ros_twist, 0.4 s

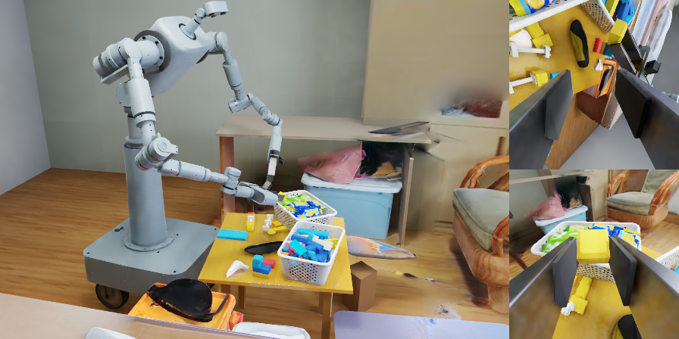R 483 -29 209, 40 84 -37, 88 -46 -8, 31. L 408 96 249, 15 -79 -60, 31 -54 78, 44. Camera 1004 -1737 983, -32 88 -34, 94 34 0

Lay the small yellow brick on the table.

right_twist: {linear: {x: -0.107, y: 0.027, z: 0.033}, angular: {x: 0.19, y: -0.20, z: 0.58}}
right_gripper: {position: 0.021}
left_twist: {linear: {x: 0.040, y: -0.027, z: 0.021}, angular: {x: -0.19, y: -0.47, z: -0.70}}
left_gripper: {position: 0.043}
